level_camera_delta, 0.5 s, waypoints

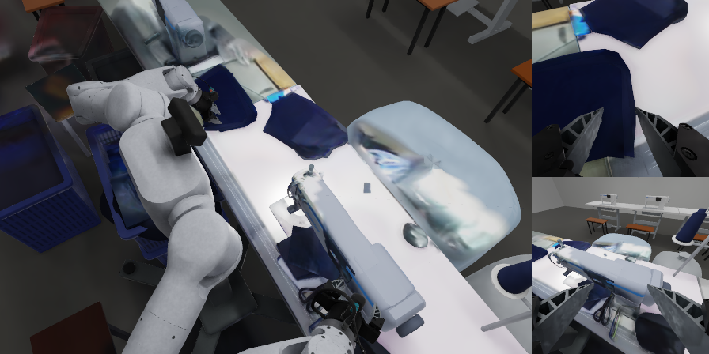R 206 833 200, 50 59 64, 79 0 -61, 82. L -193 1128 965, 49 87 9, 18 0 -98, 49. Camera 1180, 0 85 52, 100 0 0

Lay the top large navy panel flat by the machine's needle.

L507523500500499500452
